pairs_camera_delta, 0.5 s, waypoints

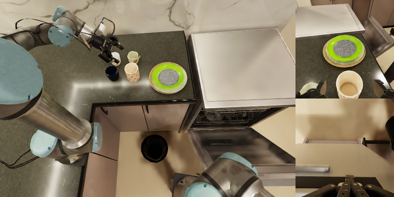R 503 504 880, 4 -40 92, -100 5 6, 0. L -140 -224 813, 74 40 54, -17 89 -42, 87. Camera 1662, -7 -44 -89

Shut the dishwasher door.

R: position x=-3 y=-43 z=-13 rotation rx=+0.3 ry=+0.1 rz=+0.0 grip=-1 | L: position x=+0 y=+0 z=+0 rotation rx=+0.0 ry=+0.1 rz=+0.0 grip=+1
